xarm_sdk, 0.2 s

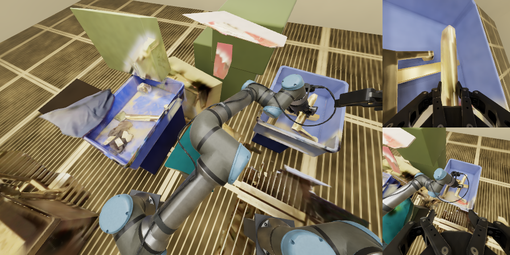R 376 -367 437, 49 -1 -87, -1 -100 0, 87. L 613 -494 66, 7 -61 -79, -45 -72 52, 42. Camera 78 2 767, 47 16 -87, 17 -98 -9
right.set_servo_cartesian([376.2, -366.8, 436.6, 179.9, -29.3, -0.5])
right.set_gripper_position(848)
left.set_servo_cartesian([612.8, -493.8, 66.4, 146.3, -19.1, -19.8])
left.set_gripper_position(404)

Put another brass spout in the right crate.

left.set_servo_cartesian([612.6, -493.8, 62.0, 146.3, -19.0, -19.8])
left.set_gripper_position(9)
